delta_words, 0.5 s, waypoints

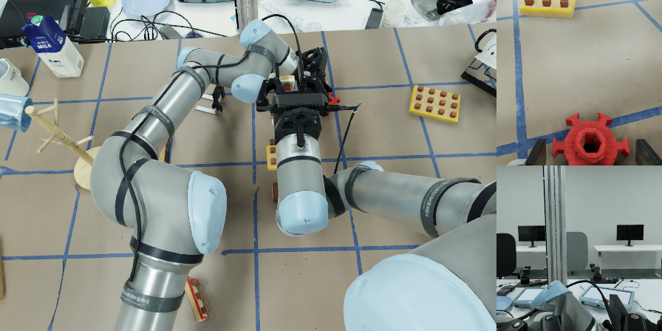R 55 501 440, -3 1 100, 100 0 3, 43. L 193 787 557, 69 71 -17, -24 -1 -97, 81. Camera 802, -5 91 42, 100 5 0

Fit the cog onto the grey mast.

R right 0 close 1 L right 1 down 1 ccw 1 close 40
